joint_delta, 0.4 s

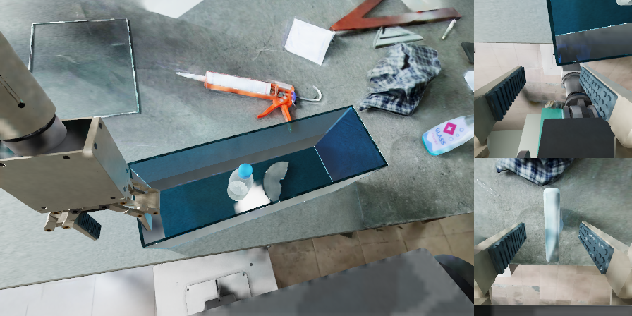R joints 72 22 103 48 -54 75 -32, 421 -783 262, 13 0 -99, -6 -100 0, 61. L joints -62 104 3 -74 -146 91 -83, 317 105 286, -29 2 -96, -5 -100 -1, 62. Base. Head -14 69. Camera 260 -15 631, 35 -17 -92, -22 -97 9

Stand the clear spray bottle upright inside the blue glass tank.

R493495500506501489496477 L500500500500500500500501 B500500500
